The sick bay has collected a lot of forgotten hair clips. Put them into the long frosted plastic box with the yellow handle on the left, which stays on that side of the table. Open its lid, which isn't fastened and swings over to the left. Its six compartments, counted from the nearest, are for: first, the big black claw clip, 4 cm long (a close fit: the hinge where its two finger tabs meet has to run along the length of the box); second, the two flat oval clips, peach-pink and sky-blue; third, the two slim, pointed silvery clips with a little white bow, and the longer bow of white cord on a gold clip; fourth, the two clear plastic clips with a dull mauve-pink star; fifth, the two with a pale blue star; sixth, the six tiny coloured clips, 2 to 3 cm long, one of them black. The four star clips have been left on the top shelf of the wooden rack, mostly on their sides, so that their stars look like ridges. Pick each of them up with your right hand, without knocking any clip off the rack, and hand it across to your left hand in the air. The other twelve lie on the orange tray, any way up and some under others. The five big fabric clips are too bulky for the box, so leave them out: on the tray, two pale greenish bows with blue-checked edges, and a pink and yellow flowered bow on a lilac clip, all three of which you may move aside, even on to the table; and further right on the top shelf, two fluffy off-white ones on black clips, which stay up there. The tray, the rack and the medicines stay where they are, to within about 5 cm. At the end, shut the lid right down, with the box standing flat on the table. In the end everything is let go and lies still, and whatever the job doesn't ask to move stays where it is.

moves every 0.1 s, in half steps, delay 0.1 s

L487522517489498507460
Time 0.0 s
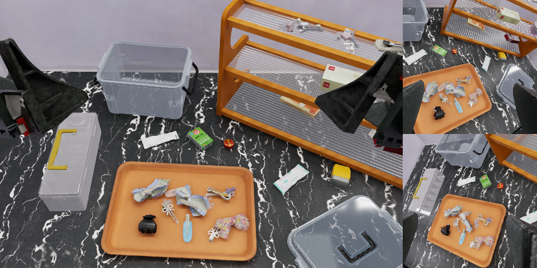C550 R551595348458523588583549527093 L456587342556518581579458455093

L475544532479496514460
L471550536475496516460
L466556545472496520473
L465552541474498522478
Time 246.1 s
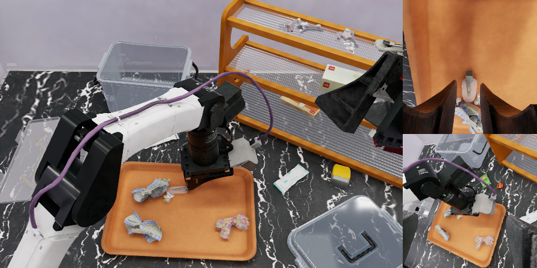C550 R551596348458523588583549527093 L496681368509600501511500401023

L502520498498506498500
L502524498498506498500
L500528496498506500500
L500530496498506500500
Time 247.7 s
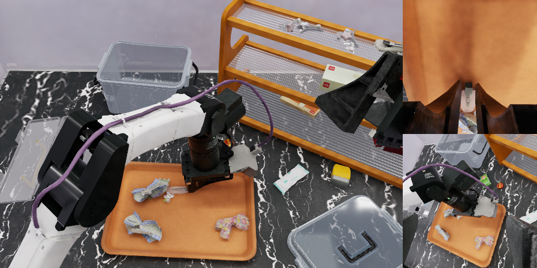C550 R551596348458523588583549527093 L497684367508600500508499400014

L502506500
L502506500
L502506500
L502506500
L502506500
L502506500
L502506500
L502506500
L502506500
L502506500
L502506500
L508500499
L512494501
L514474501
L514456503
L508424501
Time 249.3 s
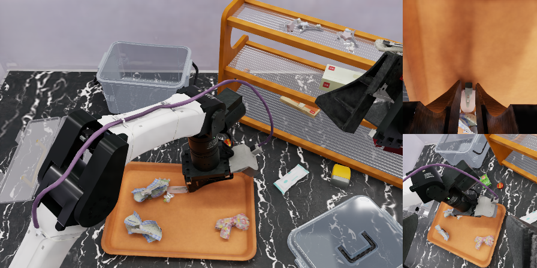C550 R551596348458523588583549527093 L497684368508600501508500400014

L500400496498500498500
L469386490496502494500
L441378485495502490500
L412372481495504484500
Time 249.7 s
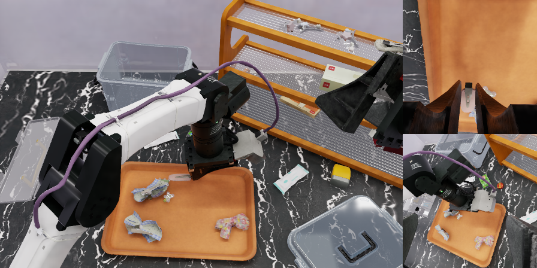C550 R551596348458523588583549527093 L497674368510599501506500400014

L389358489498502476500
L415384493500502478500
L425414490500504478500
L434446483496506480500
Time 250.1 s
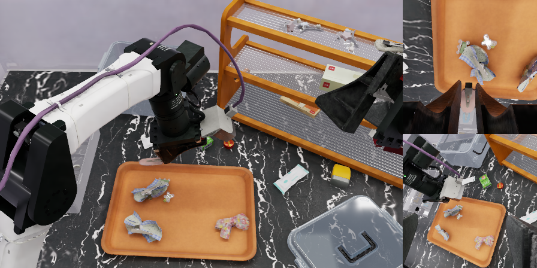C550 R551596348458523588583549527093 L483658370518598503508501400014

L432466477494508480500
L423462488498506476500
L416456499504504472500
L422456500506506469500
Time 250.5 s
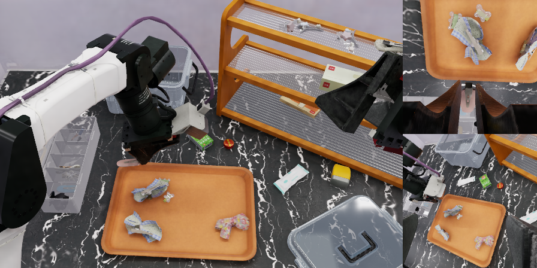C550 R551596348458523588583549527093 L471657367523597498505496400014

L424462498506508469500
L425470496506510469500
L425474494506510469500
L423474494505510467500
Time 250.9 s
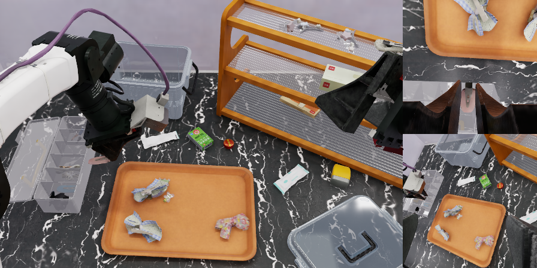C550 R551596348458523588583549527093 L455656367535594498504496400014

L425472494505510467500
L433472491506510469500
L457474483502510476500
L470484480502510478500
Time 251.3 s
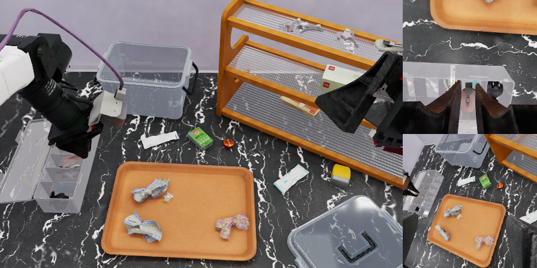C550 R551596348458523588583549527093 L442656370543590500503499400013

L482490479500508480500
L482494479498506480500
L481492484499502482500
L485490485499502484500
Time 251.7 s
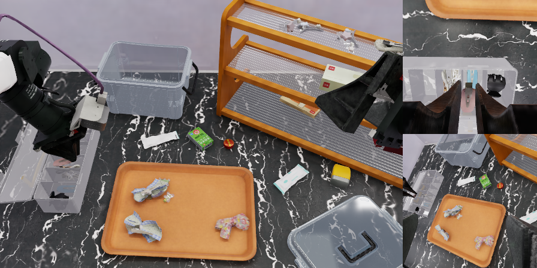C550 R551596348458523588583549527093 L437657369549587500499500400013

L493494485497502486500
L495494484497502486500
L495496484495500486500
L493498485495498486500
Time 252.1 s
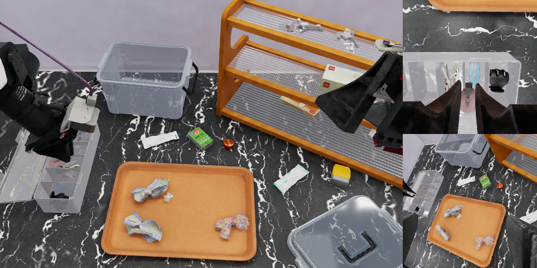C550 R551596348458523588583549527093 L434658369551586500497502400013

L495498484493498487500
L499496484493498489500
L505494488493498489500
L507494485491498489500
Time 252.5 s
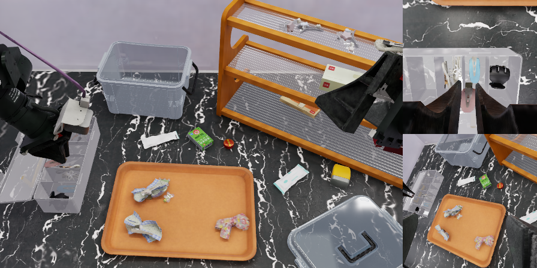C550 R551596348458523588583549527093 L432659369551586501497503400013

L509494485491496489500
L509494485491496491500
L507494485491496491500
L507494485491496491500
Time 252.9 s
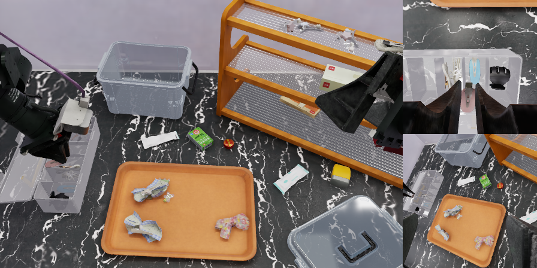C550 R551596348458523588583549527093 L433659368553585500496503400013

L505496490493496493500
L504496494496498496500
L502496498
hold
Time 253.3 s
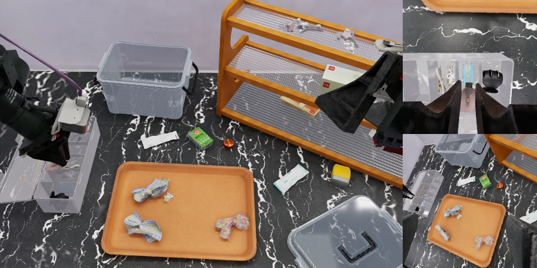C550 R551596348458523588583549527093 L433658367556583498498499400013

L500498504
L498498506
L498498506
L498498506
L498498506
L498498506
L498498504
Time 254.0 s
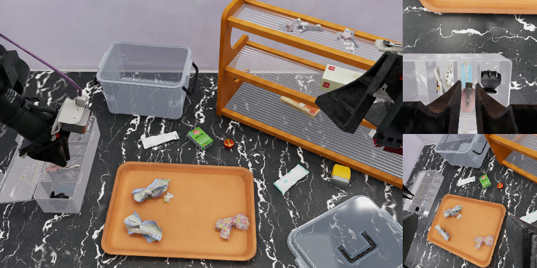C550 R551596348458523588583549527093 L433658366556583498498499400013

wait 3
L498518500
L498536496
L496554494
L497568486498502502500
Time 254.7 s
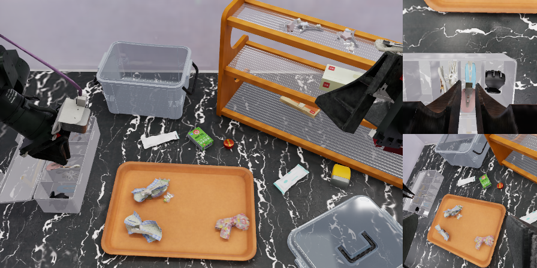C550 R551596348458523588583549527093 L433661367556583499498500400013

L495564492
L496558498
L496550502
L496542502
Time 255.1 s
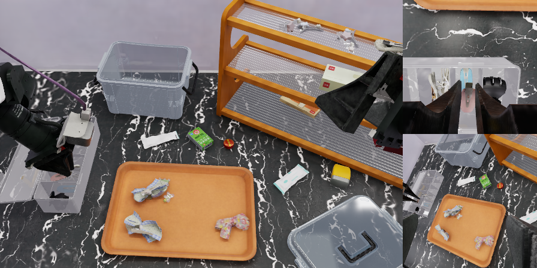C550 R551596348458523588583549527093 L433668366556583498498500400013

L496530498
L496522494
L497516490498502502514
L497516488496502500506
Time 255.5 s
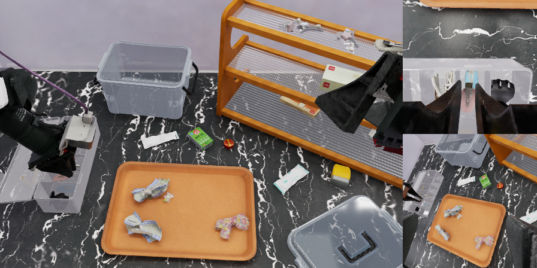C550 R551596348458523588583549527093 L433670368556583500498501400014

L497514488
L498508494
L498506496
L496502496
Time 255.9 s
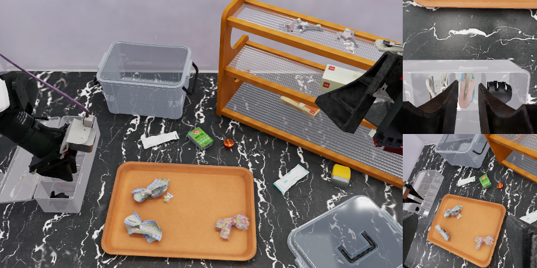C550 R551596348458523588583549527093 L433672367556583498497500400019

L496502496
L498500496
L498500496
L498492500
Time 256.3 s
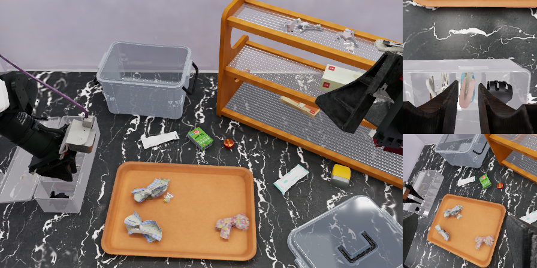C550 R551596348458523588583549527093 L433672367556583498497500400019

L498486504
L498470504
L498454504
L500434504
L500420504
L516412501502492506516
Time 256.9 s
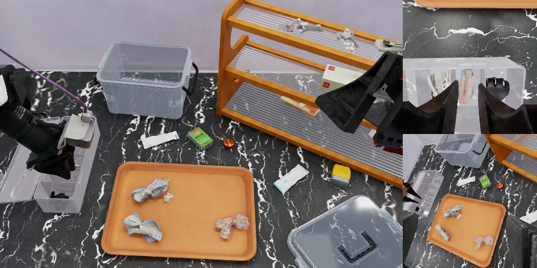C550 R551596348458523588583549527093 L433668367556583496497498400019

L532406495501486510516
L560430493499474516513
L582452495500464522500
L568470501501468518500
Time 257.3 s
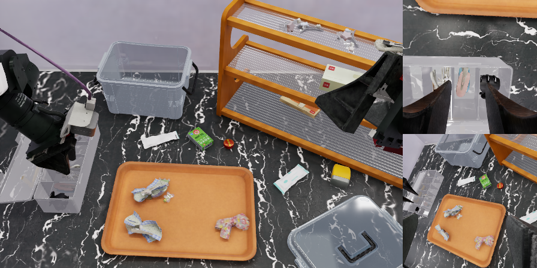C550 R551596348458523588583549527093 L439660365551586497503495400035

L567490505502460520500
L565500513502454522500
L549498516505460518500
L568494517508460519500
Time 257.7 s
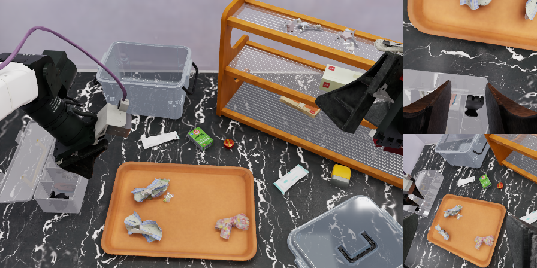C550 R551596348458523588583549527093 L449662363541591499517491402035

L572494518508454519500
L556490520509460515500
L562496517507460515500
L558502519507460515500
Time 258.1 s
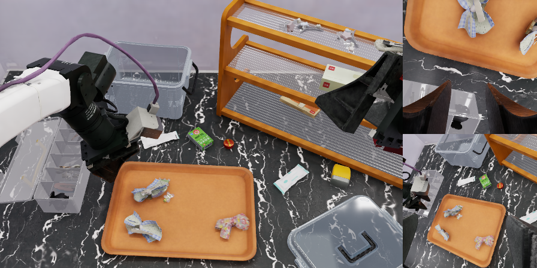C550 R551596348458523588583549527093 L457663362533594502529492405035

L558506521505460516500
L548500526509468511500
L547492530511472507500
L541486531512474505500
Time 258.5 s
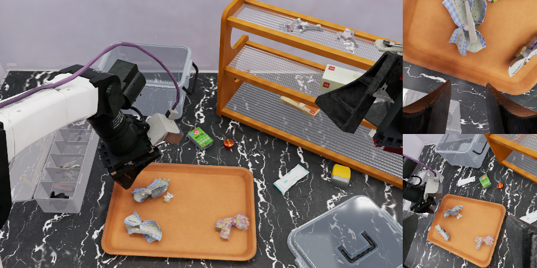C550 R551596348458523588583549527093 L464667360523597503542493410035

L541484533512476505500
L540488529512480505500
L542488523512484503500
L538486523512484501500
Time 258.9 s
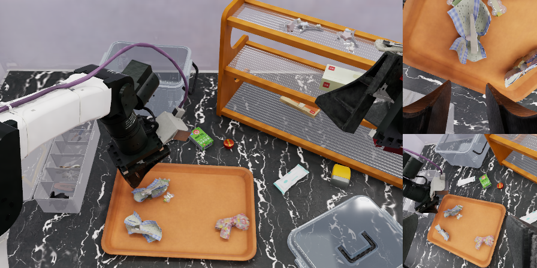C550 R551596348458523588583549527093 L467668362519598505549495413035

L536486525512484501500
L536486527512486501500
L534486525512488501500
L528484522512490499500
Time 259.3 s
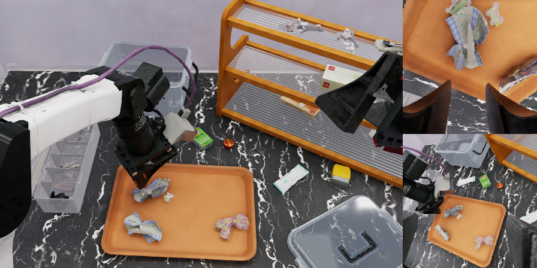C550 R551596348458523588583549527093 L469669362515599506554496416035

L524480520512492497500
L520478520512494497500
L520478522512496495500
L520478522512496495500
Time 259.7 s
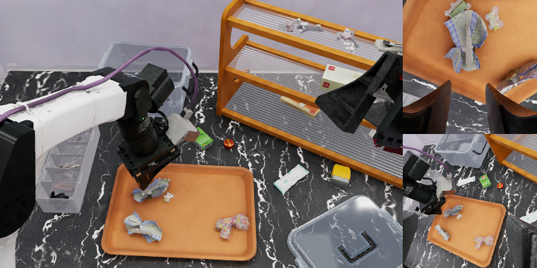C550 R551596348458523588583549527093 L470669362514599506555497417035

L520480518510498495500
L515488513508498497500
L509494507
L502498506
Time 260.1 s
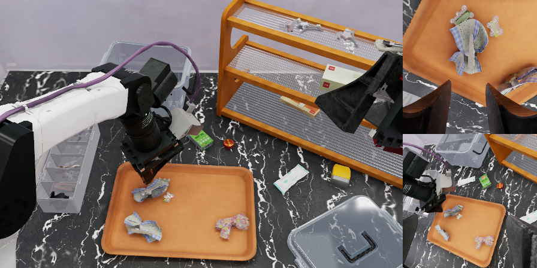C550 R551596348458523588583549527093 L472667364515598510556499417035

L500498504
hold
hold
hold
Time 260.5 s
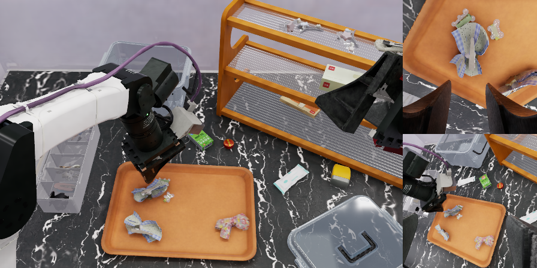C550 R551596348458523588583549527093 L473667364516598511557500418035

hold
L498522494496504504494
L497540492493506511494
L497544490493506511489
L495556488491506511492
L495556488491506509494
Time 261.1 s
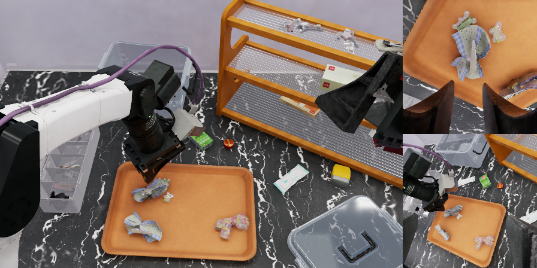C550 R551596348458523588583549527093 L473670365513599510556501417024

L495548488493504507500
L493548487493504507500
L493548487494504504500
L495546486494504504500
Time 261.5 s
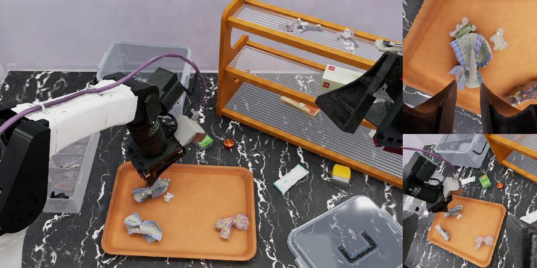C550 R551596348458523588583549527093 L473674365513599509556501417023

L495540486494504504500
L495532488494504504500
L495528486494504504500
L493530485492504505500
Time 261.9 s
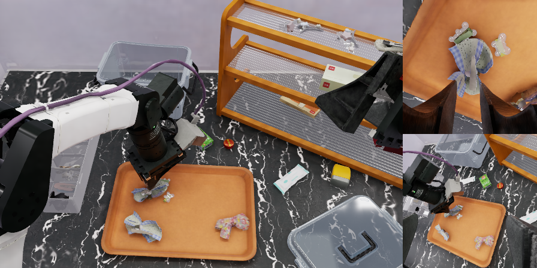C550 R551596348458523588583549527093 L473676365513599510556501417023

L493536483492504505500
L493536485492504505500
L495534488494504504500
L497524492496504502500
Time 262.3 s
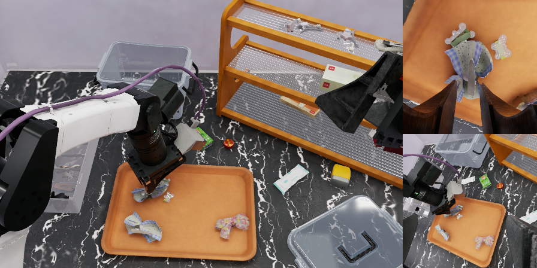C550 R551596348458523588583549527093 L473679364512599508556500417023

L497520492496504502500
L495516490496504502494
L495514490496504504494
L493516489494504504489
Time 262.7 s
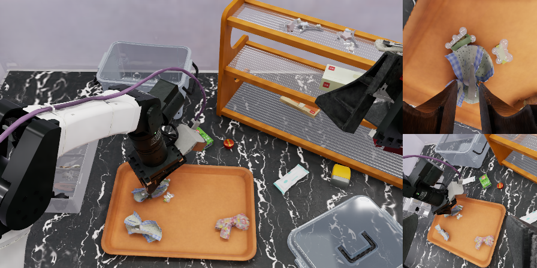C550 R551596348458523588583549527093 L473680365512599509556500417018

L495514488494504504490
L495514488494504502491
L495510490496502502494
L493510491496502502494
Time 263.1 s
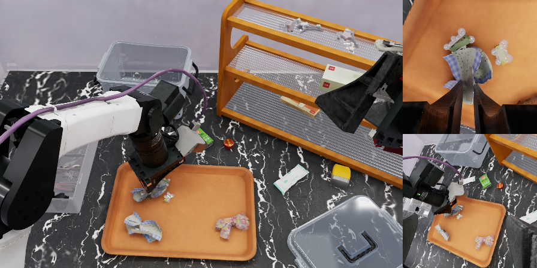C550 R551596348458523588583549527093 L473680364512599508555500416010

L493508493496500502495
L493508493496500502495
L493508493496500502495
L493506493496500502495
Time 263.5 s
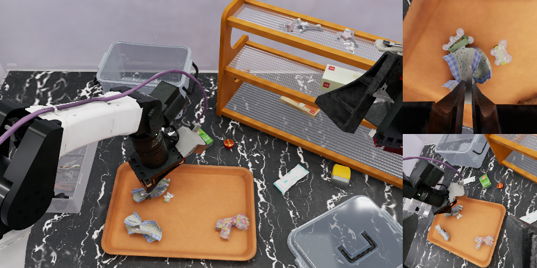C550 R551596348458523588583549527093 L473681364512599508554501416006

L493506493496500502495
L495506492496500502504
L493506493
L493506493
L494506495
L493506493
L493506493
L495506492
L493506493
L495506492
L494506495
L493506493
L494506495
L495506492
L496494496
L498480500
L500456500
L506430504500500500500
L536428503
L569432508508500495500
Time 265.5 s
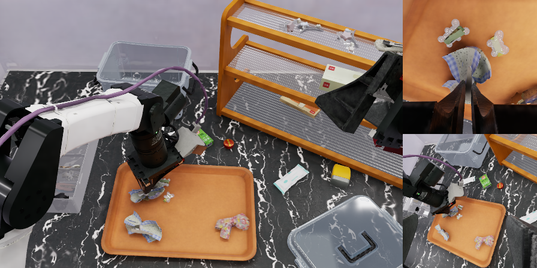C550 R551596348458523588583549527093 L472678363509599504554499416005

L587444509508498495500
L596462502506496496500
L595472502504492496500
L581472504504488496500
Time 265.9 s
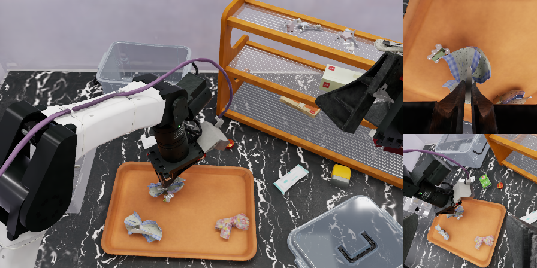C550 R551596348458523588583549527093 L485674362510599505550499413005

L583468507506488496500
L587466507506488496500
L587478507506488496500
L581494504506490496500
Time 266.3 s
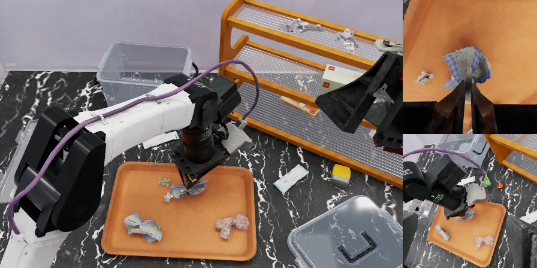C550 R551596348458523588583549527093 L499675363510599506550500413005

L550512500504490496500
L529520506504490496500
L515514515507490493500
L514514519509490491500
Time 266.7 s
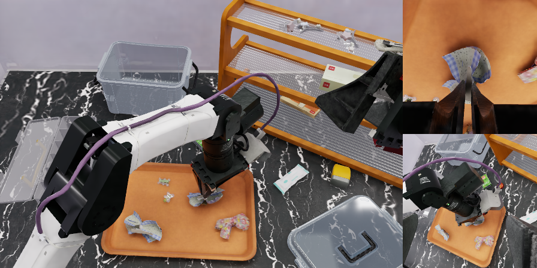C550 R551596348458523588583549527093 L504680360508600504550499413005

L514506519507490491500
L514504519507492491500
L514502519507492493514
L514502519507492493514
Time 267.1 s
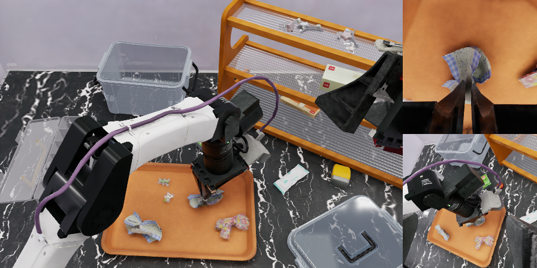C550 R551596348458523588583549527093 L504681360509600504550499414006

L514502519507492493512
L510502521507492493500
L508502523507492493500
L510502523507492493500
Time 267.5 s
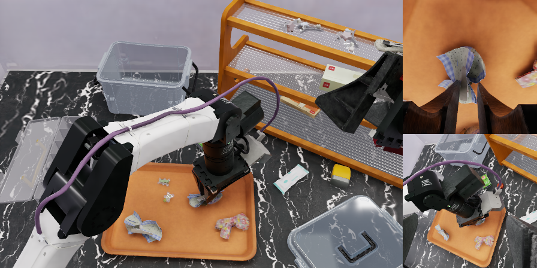C550 R551596348458523588583549527093 L505681359509600504551499414018

L510502523507492493500
L510484523507492493500
L510464523507492493500
L506426524507492493513
L504392522507490493513
L478376520509476491509
L445376514507460493500
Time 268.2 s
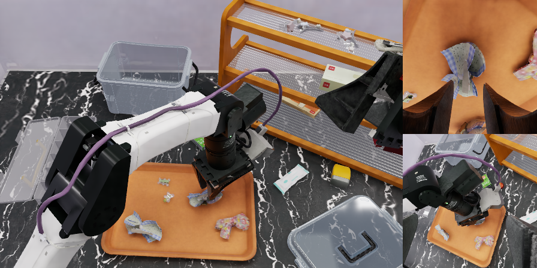C550 R551596348458523588583549527093 L506673361510599506551500414030

L418410507506450496500
L412422509507446493500
L429444510511450491500
L453462516515456487500
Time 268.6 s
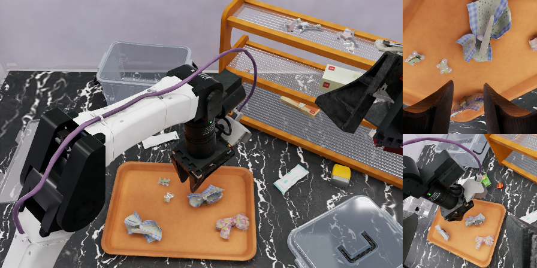C550 R551596348458523588583549527093 L492669359505600503568499426030

L474474522519464486500
L486478525519470486500
L492472531521474484500
L497466532521476484500
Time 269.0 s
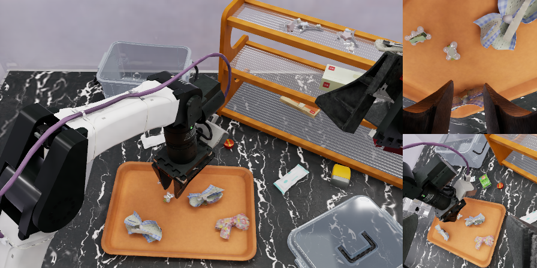C550 R551596348458523588583549527093 L486673357503600503576500435030

L497460532521478484500
L499458532521480486500
L498460530519482486500
L498462528519482486500
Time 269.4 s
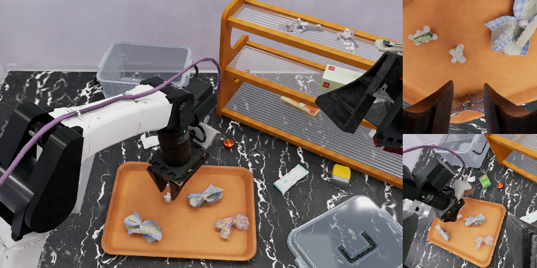C550 R551596348458523588583549527093 L484675358504600505579500439030

L498460530517482487500
L500456530517484487500
L507450532517488489500
L508450527517490489500
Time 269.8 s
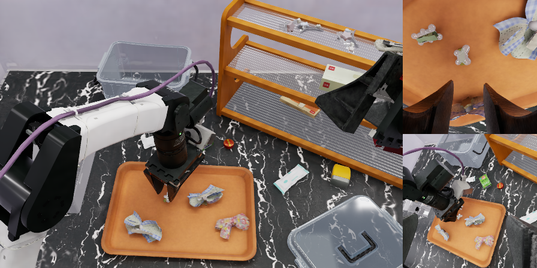C550 R551596348458523588583549527093 L482677358504600505581500442030

L508450525517490489500
L508450525517490489500
L508450525517490489500
L508452523515492489500
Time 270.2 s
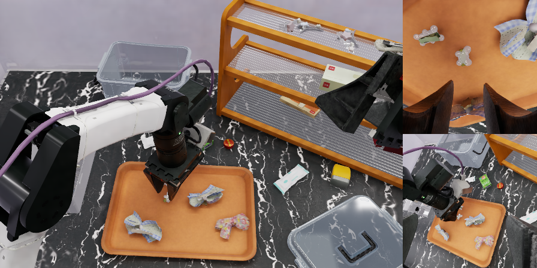C550 R551596348458523588583549527093 L483675359506600508582500443030

L506464520511494493500
L505484512506496496500
L505498508
L504502506
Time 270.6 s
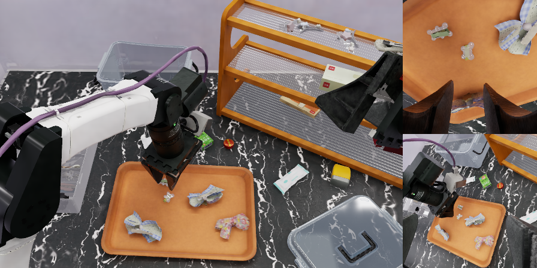C550 R551596348458523588583549527093 L483670361508599513584500446030

L504502504
L504504504
L502506502
L500508500
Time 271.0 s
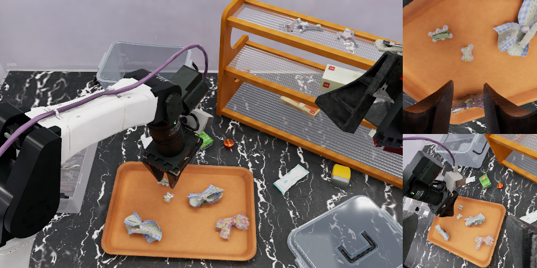C550 R551596348458523588583549527093 L484669361509599514584500446030

L500508498
L500510498
L498510498
L498510496
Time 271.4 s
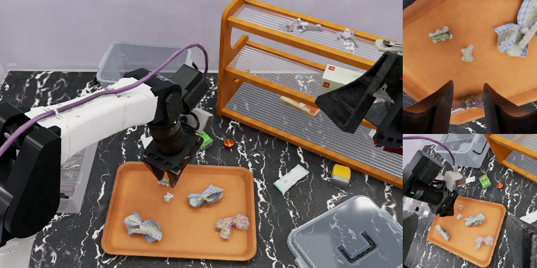C550 R551596348458523588583549527093 L484669362509599514584500446030

L500508498
L500504498
hold
hold
